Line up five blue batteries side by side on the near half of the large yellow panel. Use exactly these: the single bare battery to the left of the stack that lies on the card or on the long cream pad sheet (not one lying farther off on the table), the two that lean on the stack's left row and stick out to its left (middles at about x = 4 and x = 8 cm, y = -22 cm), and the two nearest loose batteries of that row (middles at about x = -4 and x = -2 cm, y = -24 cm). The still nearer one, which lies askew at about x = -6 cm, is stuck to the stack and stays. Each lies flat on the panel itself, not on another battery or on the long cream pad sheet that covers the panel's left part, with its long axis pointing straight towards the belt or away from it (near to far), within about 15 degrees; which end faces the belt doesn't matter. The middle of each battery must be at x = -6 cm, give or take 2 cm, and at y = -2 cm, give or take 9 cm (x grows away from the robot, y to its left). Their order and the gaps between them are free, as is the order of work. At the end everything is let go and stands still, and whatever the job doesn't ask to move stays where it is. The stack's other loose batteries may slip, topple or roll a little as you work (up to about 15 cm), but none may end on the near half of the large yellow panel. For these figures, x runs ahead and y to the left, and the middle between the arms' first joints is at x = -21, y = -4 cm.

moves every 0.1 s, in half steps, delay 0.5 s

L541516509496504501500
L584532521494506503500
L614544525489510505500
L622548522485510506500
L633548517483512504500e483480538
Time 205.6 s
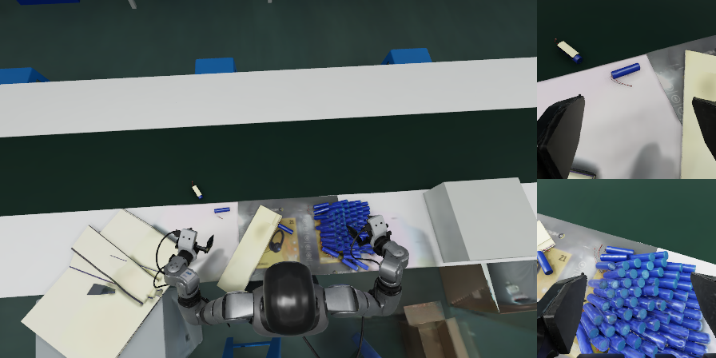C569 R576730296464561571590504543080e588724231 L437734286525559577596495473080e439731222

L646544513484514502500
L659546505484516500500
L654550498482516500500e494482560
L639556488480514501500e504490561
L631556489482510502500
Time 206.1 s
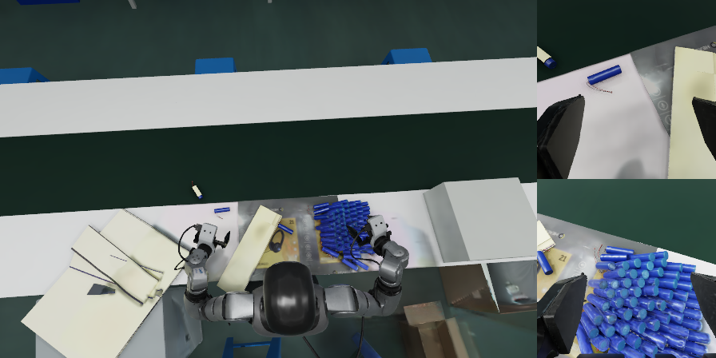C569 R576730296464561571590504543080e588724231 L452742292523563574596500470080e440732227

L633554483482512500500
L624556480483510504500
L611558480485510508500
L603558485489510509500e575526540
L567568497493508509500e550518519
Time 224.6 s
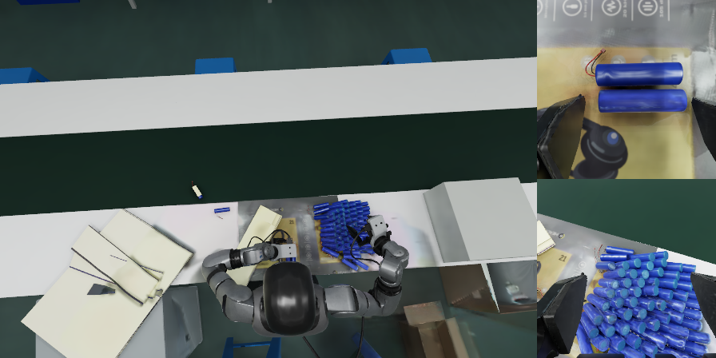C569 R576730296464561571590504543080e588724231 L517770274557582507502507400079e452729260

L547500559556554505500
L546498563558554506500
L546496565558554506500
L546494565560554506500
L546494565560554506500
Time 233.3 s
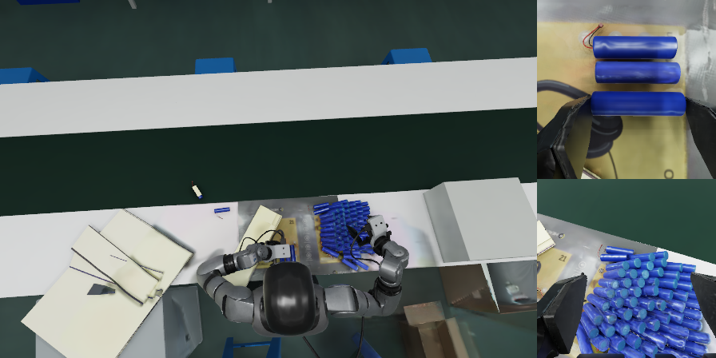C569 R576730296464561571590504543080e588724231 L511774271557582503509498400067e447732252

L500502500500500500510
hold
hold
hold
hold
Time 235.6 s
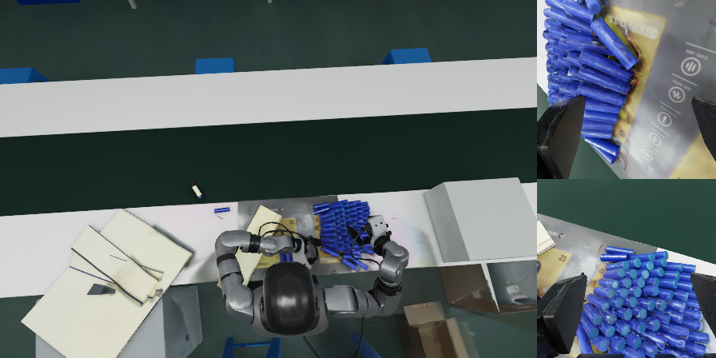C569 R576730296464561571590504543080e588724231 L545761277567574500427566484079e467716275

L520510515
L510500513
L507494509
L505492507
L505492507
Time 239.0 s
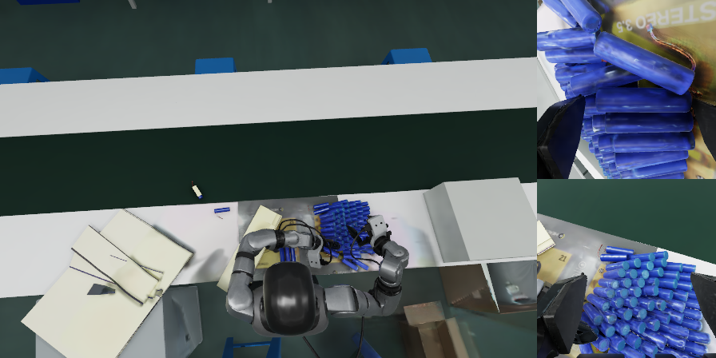C569 R576730296464561571590504543080e588724231 L561771280569573499429568517079e485719275

L500498500500500500486
L502498500500500500488
L502498500500500500488
L502498500500500500488
L486474500498496500490
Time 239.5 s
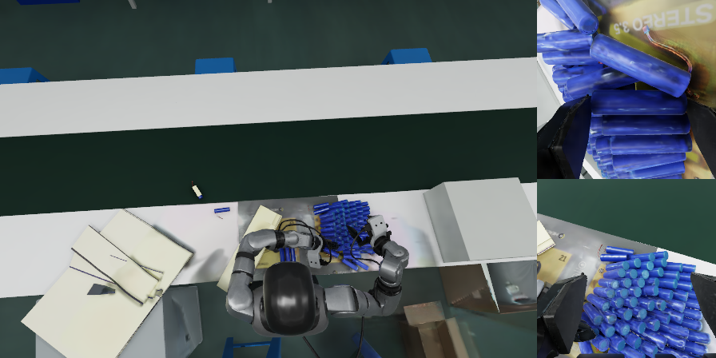C569 R576730296464561571590504543080e588724231 L561771280569573499428568517067e485719275

L470452500494492499490
L447448491478474499490
L434458483464458499490
L426476480456446500490
L428484477452442500490
L430490479452440500490
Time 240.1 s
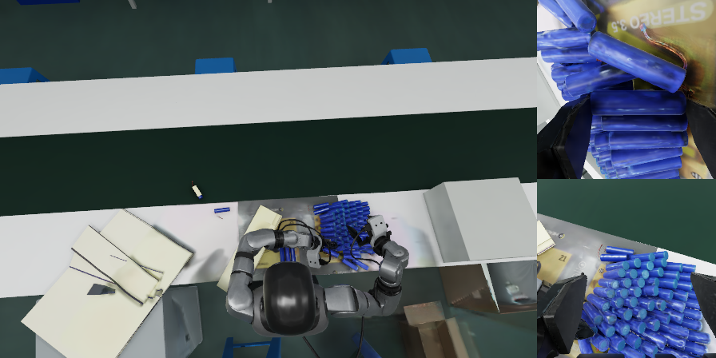C569 R576730296464561571590504543080e588724231 L557768280568574500427567515067e481719275

L428492482452438500490
L426494482452440500490e437530454
L424496482451440502490e440528448
L425494484453440502490
L425492484453440502490
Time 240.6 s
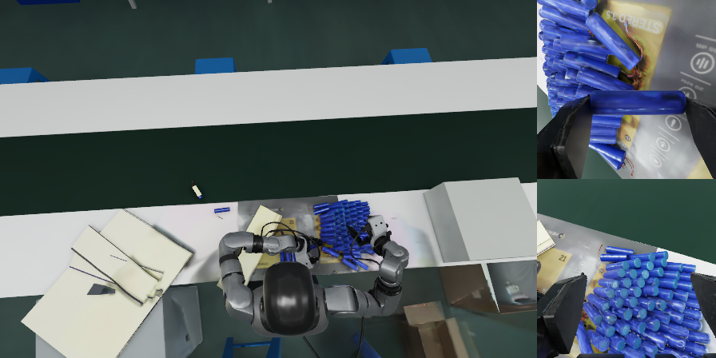C569 R576730296464561571590504543080e588724231 L542765278566575503429564471067e465721273

L423496484453440502490
L422496482453442502490
L428506482453442502490
L431516485453442502490
L455536490462454501490
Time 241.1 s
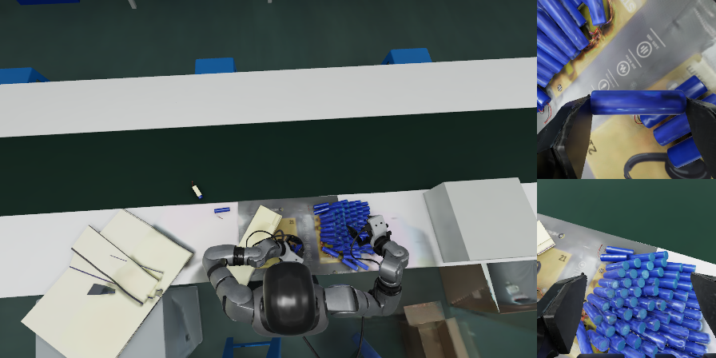C569 R576730296464561571590504543080e588724231 L524765275562578506455542421067e451726262

L474552495471466502490
L490540499486482502490
L497520496494492501490
L499506494
L501502492
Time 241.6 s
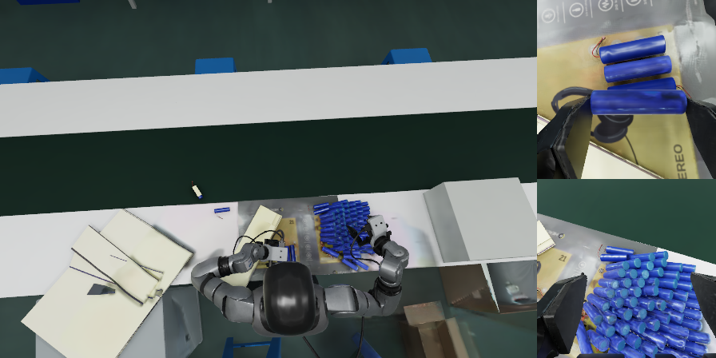C569 R576730296464561571590504543080e588724231 L507769271558581504501504400067e443729250

L501502492
L501504490
L501502492
L501502494
L501500496
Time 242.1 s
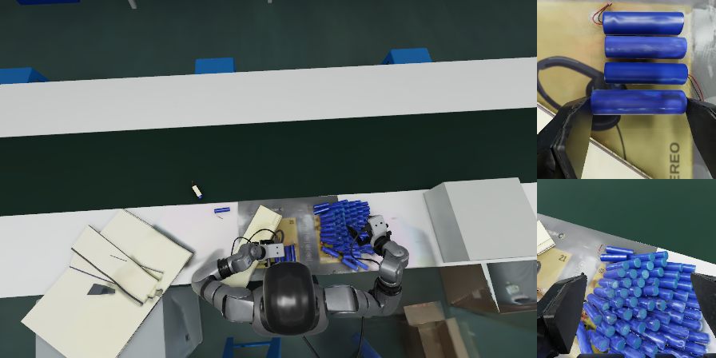C569 R576730296464561571590504543080e588724231 L505774272557582505510499400067e443731247

hold
hold
hold
hold
L500506500
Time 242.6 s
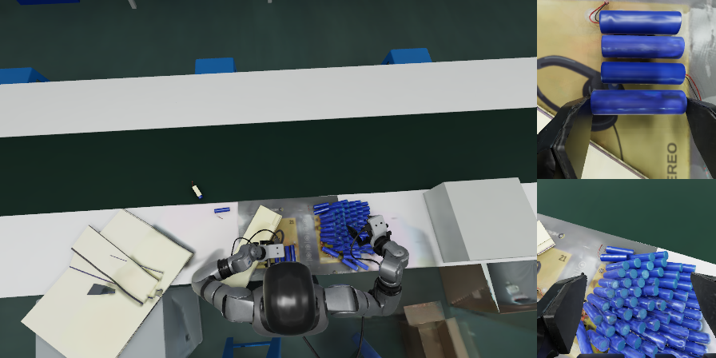C569 R576730296464561571590504543080e588724231 L505774271557582504509498400067e443732246

L502512500
L502516500
L504516501
L501510504
L501504504
L501500504502500500514
L499500504502500500514
L499500504502500500510
L499500504
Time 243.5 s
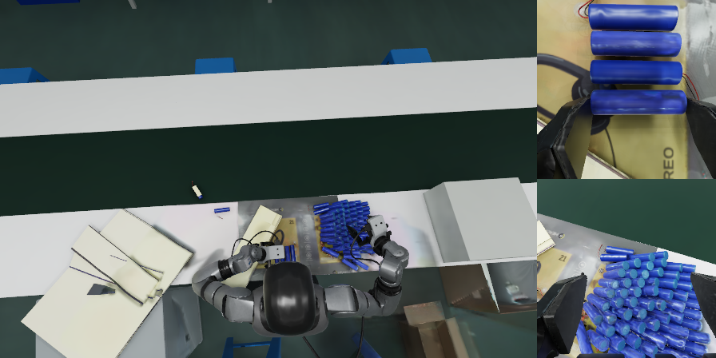C569 R576730296464561571590504543080e588724231 L506776270557582503509497400067e443732246

hold
hold
L506466503512516500500
L511428506526532499500
L535430509540550499500
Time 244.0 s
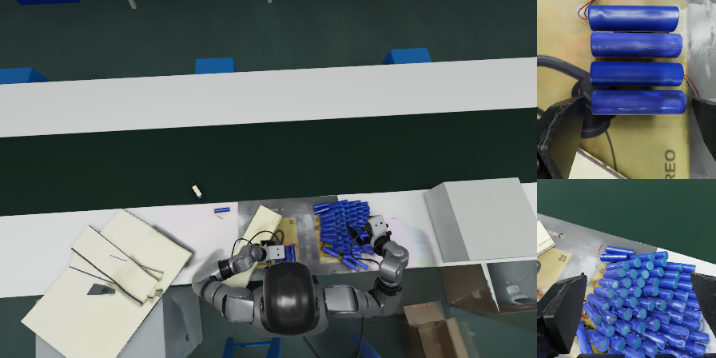C569 R576730296464561571590504543080e588724231 L506776271557582503509497400079e443732246

L555456509544558500500
L569482513548564500500
L573494516550564501500
L572500518550564501500
L572498519552564501500
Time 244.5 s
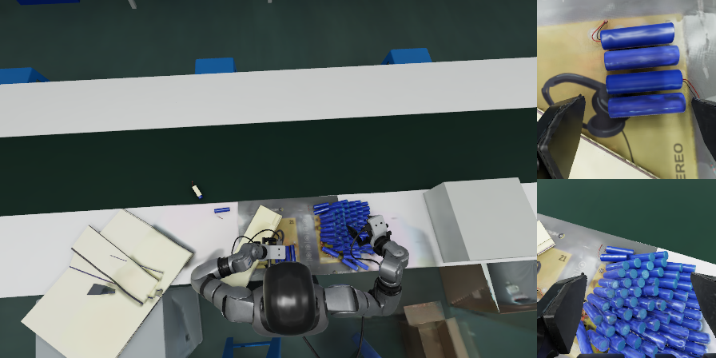C569 R576730296464561571590504543080e588724231 L508767273558581506493512401079e444729251

L570498523552564501500
L571498525552564501500
L571496525553566499500
L573496528555564499500
L573496530555564499500
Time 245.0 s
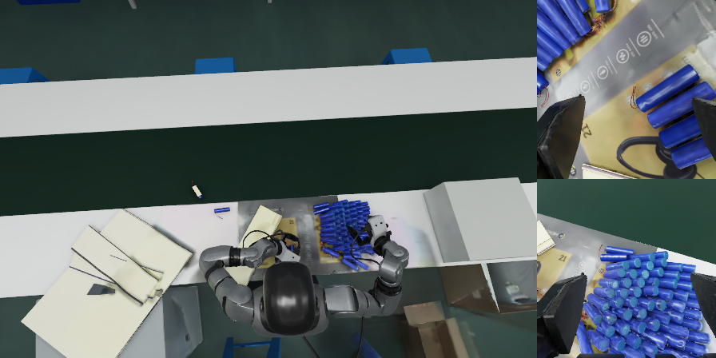C569 R576730296464561571590504543080e588724231 L525763277562578507449547428079e452724264

L575498530553562499500
L565510529540546499500e569490515
L555520523526530499500e562504504
L542524522514512500500
L532522520506502499500
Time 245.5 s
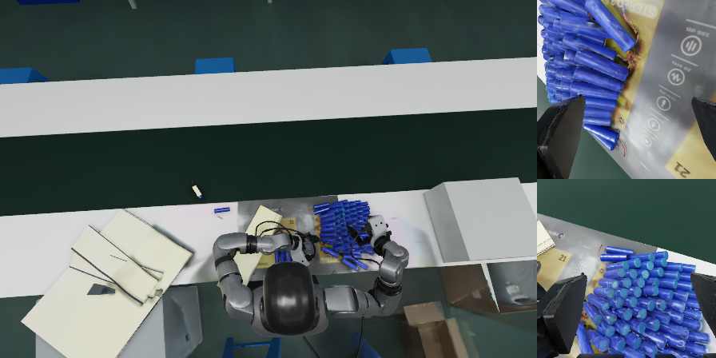C569 R576730296464561571590504543080e588724231 L543762281567574505427566485079e465720273

L518512516
L509502511
L505494507
L505492507
L505492507
